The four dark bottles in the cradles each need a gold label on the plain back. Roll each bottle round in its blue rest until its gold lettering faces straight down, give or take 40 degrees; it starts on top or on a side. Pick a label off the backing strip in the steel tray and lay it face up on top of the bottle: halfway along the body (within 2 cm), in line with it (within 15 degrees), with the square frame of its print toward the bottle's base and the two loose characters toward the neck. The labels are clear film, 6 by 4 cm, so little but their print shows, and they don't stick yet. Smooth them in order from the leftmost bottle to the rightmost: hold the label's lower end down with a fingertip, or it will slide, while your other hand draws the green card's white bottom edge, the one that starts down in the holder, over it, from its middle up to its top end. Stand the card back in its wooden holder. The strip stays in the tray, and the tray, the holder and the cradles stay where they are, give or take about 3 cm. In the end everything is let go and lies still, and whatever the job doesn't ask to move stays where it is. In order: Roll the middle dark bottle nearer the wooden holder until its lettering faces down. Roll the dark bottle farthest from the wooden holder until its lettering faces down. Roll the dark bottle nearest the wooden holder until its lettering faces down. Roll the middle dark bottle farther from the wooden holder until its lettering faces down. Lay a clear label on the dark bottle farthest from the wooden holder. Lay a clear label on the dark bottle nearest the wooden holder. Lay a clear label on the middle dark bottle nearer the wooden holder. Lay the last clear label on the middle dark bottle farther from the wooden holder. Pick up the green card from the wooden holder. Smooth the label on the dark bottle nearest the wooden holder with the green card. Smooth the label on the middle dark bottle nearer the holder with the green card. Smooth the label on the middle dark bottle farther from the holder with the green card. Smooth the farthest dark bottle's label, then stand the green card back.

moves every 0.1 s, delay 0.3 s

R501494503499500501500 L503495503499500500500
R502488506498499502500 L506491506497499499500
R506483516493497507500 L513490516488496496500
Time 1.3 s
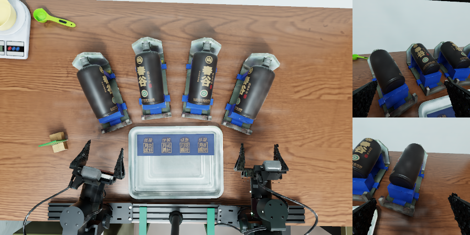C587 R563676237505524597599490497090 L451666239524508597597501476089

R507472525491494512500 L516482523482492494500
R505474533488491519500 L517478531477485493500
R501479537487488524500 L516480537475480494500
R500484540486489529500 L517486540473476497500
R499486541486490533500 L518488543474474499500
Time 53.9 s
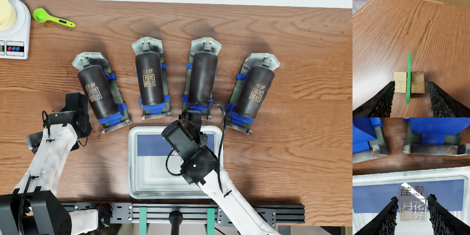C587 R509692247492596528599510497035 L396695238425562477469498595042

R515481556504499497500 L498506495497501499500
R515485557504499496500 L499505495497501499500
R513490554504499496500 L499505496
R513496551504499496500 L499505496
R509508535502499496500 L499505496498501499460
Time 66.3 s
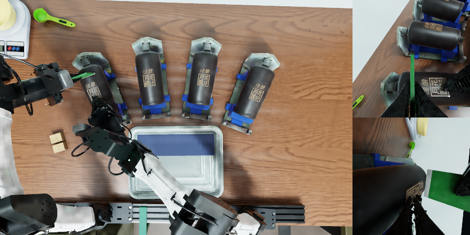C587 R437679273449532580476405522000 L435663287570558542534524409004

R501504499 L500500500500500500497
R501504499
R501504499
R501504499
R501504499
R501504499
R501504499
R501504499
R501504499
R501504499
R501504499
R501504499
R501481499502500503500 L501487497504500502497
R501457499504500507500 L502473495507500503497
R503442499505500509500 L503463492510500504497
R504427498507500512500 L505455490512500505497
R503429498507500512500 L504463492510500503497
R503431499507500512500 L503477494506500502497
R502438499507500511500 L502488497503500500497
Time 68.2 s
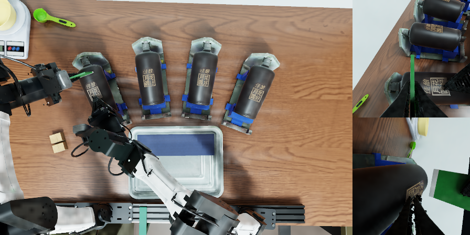C587 R438679273449533580475406523000 L435657286568558545533530411004

R502442499507500511500 L502491498
R502444499506500511500 L502491498
R502444499506500511500 L502491497
R519450503506502510500 L519493498502502500497
R536462508505504507500 L537497500501504500497
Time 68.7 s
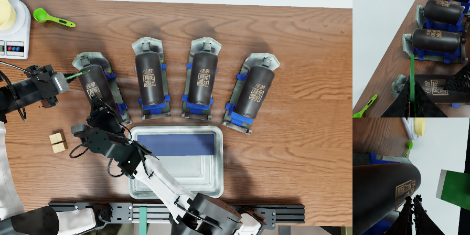C587 R438675272449531580476405522000 L435653285567558547533534412004

R558482512502508503500 L562503501497508499497
R575496521500512500500 L575509501493510498497
R581502524499514499500 L576512501492510498497
R579499523500514500500 L572513501491509498497
R564499522501513501500 L559516502491507499497
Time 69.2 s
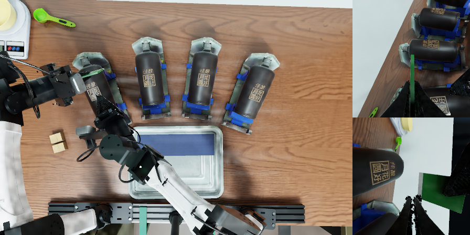C587 R452666273451526583483403520000 L453652285571557541523537410004

R551501521501511501500 L548521504491505499497
R531503518501507501500 L529524507493502500497
R519504515501505501500 L516522507494500500497
R509498510502503502500 L506517505495499500497
R506501506 L503516503495499500497
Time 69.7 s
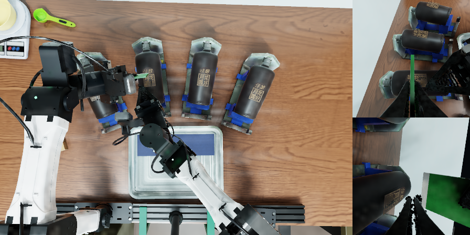C587 R476670280464528589484404524000 L477655284577557528510533406004

R505503505 L502516502495499501497
R505504505 L502516502495499501497
R505504505 L502516502495499501497
R505504505 L501515502495499500497
R504505504 L501513501496499500497
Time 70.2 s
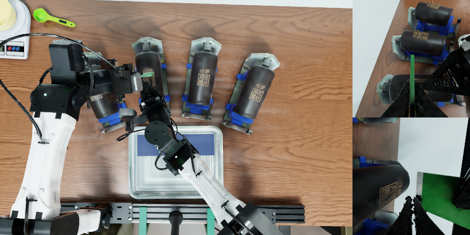C587 R478669282466526590486404522000 L480656285577557528511532406004

R503505502 L500508500
R501506501 L500502500
R501505500
R501503500
hold
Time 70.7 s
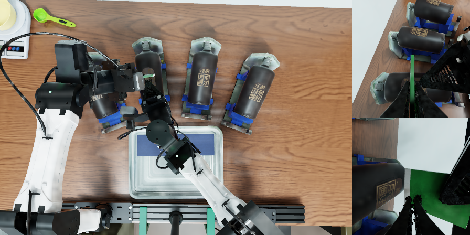C587 R479669283467525591487403522000 L480660285577559526511528405004

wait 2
R499508498498499498500 L503502500499501500497
R498516497497498497500 L505504500
R498524497496499496500 L504510501497501501497
R498528498495499495500 L502513502496501501497
R498524498496499496500 L500516504495500501497
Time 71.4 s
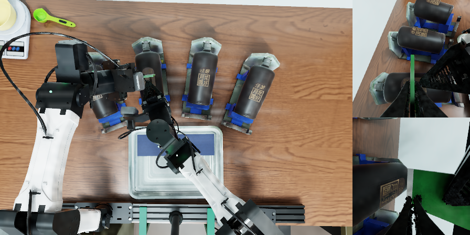C587 R479671283467526591486404523000 L480660285577559526511527404004

R498519498497499497500 L499515504496500501497
R498512499498499498500 L499512502496500501497
R499509500 L499517502495500501497
R499508500 L499517502496500501497
R499509500 L498516501496500501497
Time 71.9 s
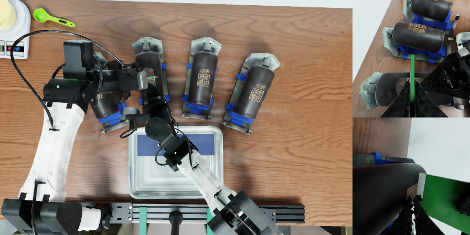C587 R479679283468532589482406527000 L481665286577560522510523403004

R499508500 L499517501496500502497
R499508500 L499516501496499502497
R500508500 L499517501496499502497
R500509500 L498517501496499502497
R500508500 L498517501496500502497
R500508500 L499517500496500502497
R500508500 L492511509501498503497
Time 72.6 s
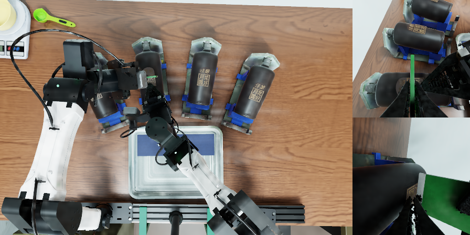C587 R479679283468532589482405527000 L481665286577559522511522403004

R500508500 L486505516506497505497
R499507499 L486505515506497505497
R499507499 L487504517505498505497
R499507499 L486504518504498505497
R499507499 L486502521504498505497
R499507499 L485501523505498506497
R499507499 L485500523505498506497
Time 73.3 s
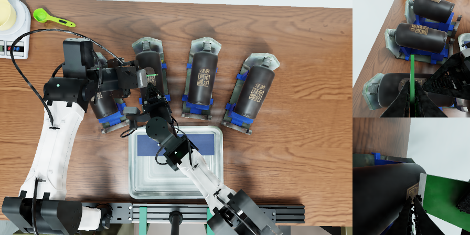C587 R479679283468531590482405527000 L482665287578559523511523403004

R499507499 L484500523505498506497
R499507499 L483500523505498506497
R499507499 L483500523506498506497
R499507499 L483500523506498506497
R499507499 L483501521505498506497
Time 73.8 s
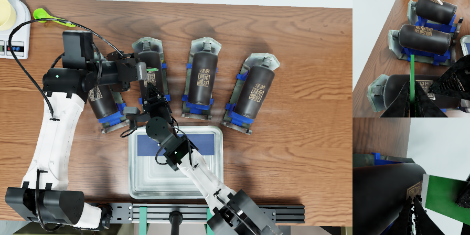C587 R479679283468531590482405527000 L482664291578558522511522403004

R499507499 L483501518505498506497
R500507499 L485500515504498505497
R500507499 L486502515503498505497
R499507499 L487503514503498504497
R500507499 L487503511502498504497
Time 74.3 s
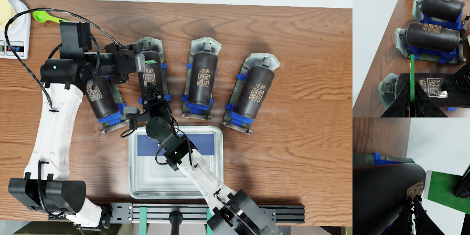C587 R479679283468531590482405527000 L480663296577559524511525404004

R500507499 L488504508502498504497
R500507499 L488504507502498504497
R499507499 L488504507502498504497
R500507499 L500500500500500500497
R500507499 L500500500
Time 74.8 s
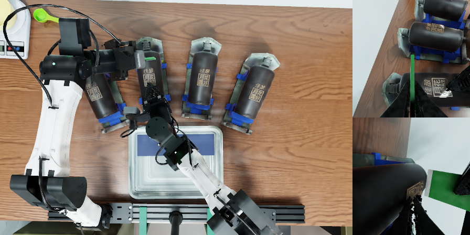C587 R479679283468531590482405527000 L480663298577559524510526404004

R500507499
R499507499
R499507499
R500507499
R500507499
R500507499
R499507499
R499507499
R500507499
R500507499
R500485499502500502500 L500484497504500500497
R501463499506500506500 L500467494508500500497
R502450498508500508500 L500456491511500500497
R503438497509500510500 L500445488513500500497
R503440497509500509500 L501448488512501499497
R502449497508500508500 L502458489510501498497
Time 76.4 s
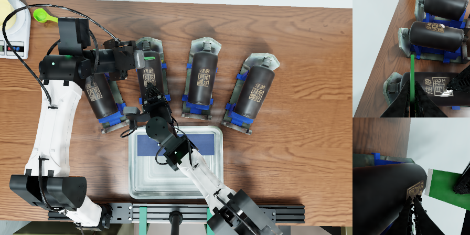C587 R479679284468531590482405527000 L480662299576559525511527404004

R501463498506500506500 L502470492507501498497
R501468498505500505500 L502475493506501498497
R501468498505500505500 L502476493506501498497
R501467498505500505500 L502476493506501498497
R517471497505500504500 L519482490504502498497
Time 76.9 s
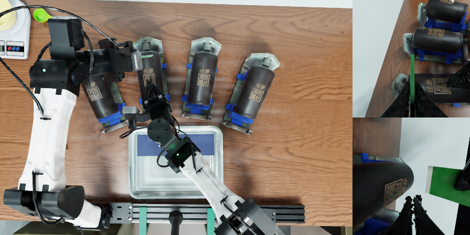C587 R480672284467527591486404523000 L479655297576558529511533406004

R533480496504500502500 L536493487501503498497
R555492495502500498500 L559507482495505497497
R566500494500500495500 L576516477490506498497
R567500493500498494500 L577519477489505498497
R563499493501497494500 L573518480489503498497
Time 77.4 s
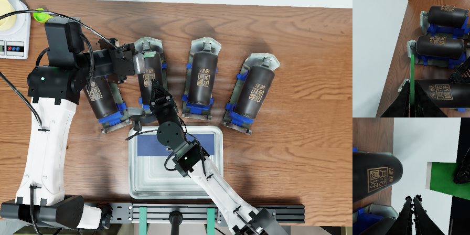C587 R487665283467523592489403520000 L485648295577554532510541409004

R549505496501495494500 L558522484488501499497
R537512499500495494500 L548526488488500499497
R516514502500494496500 L531532495489499501497
R503511503500494498500 L519537498490498502497
R495508502500495499500 L510534501491498503497
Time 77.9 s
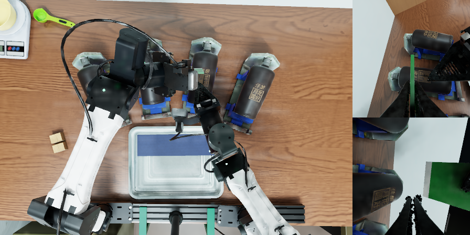C587 R517666281473526593483404522000 L515649285582552521501536407004

R496510501499497499500 L506527501493498503497
R497509501 L505523501494499502497
R498509501 L505521500494499502497
R498510501 L505521500495500502497
R499510501 L505521500495500502497
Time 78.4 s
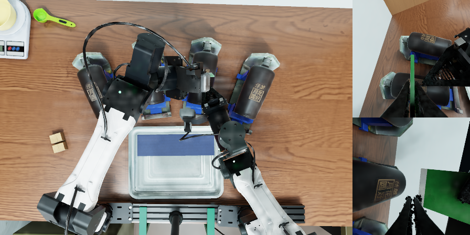C587 R520668282469526592481404520000 L520653284582553519502532405004

R499509501 L504519500496500502497
R499504500 L503513500497500501497
R500502500 L501505501
hold
hold
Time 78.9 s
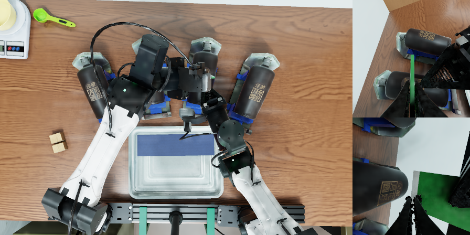C587 R520669282469527591480404521000 L521658284581555517501528404004

hold
R499500507501499500500 L503497504501502499497
R499499513 L505494507502504499497
R498506513499499499500 L506500509501504499497
R497506512499499499500 L505503508500504499497
R496504511499499499500 L504506505500504499497
R496504510499499499500 L503508505499503500497
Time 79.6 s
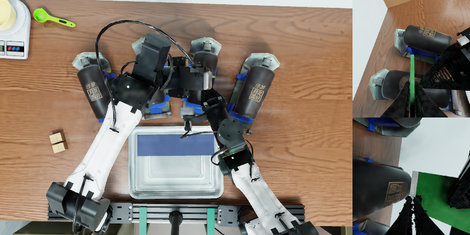C587 R521673283469529591479405523000 L522661285581557516501525403004

R498507504498499499500 L501512502498501501497
R500512498497500499500 L500523500495500503497
R500510498 L500523499495500503497
R500510498 L500522499496500503497
R500510498497500499500 L500522499496500503497
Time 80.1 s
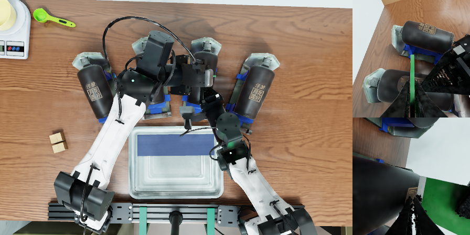C587 R520679284469534589476407527000 L523665286581558512499522402004

R500510498497500499500 L500522499496500503497
R500510498497500499500 L499522500496500503497
R500509499 L500522499496500503497
R500509498 L500522499496500503497
R500509499 L499522499496500503497
R500509499 L497518505498499503497
R500509498 L494513510501498503497
R500509498 L491508515503497503497
R500509498 L489504519506496503497
R500509498 L490503522506497503497
R500509498 L490502525505497503497
R500509499 L490501526505497503497
R500509498 L490500527506497503497
R500508498 L489501527506497504497
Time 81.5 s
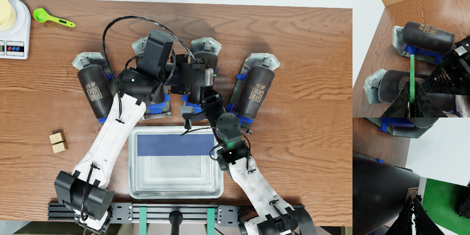C587 R520679284469534589476407527000 L523665288581557512499522402003

R500509498 L489501527505497504497
R500509498 L488500527506497504497
R500509498 L488500527507497504497
R500509498 L487501524507496504497
R500509498 L487502523506496504497
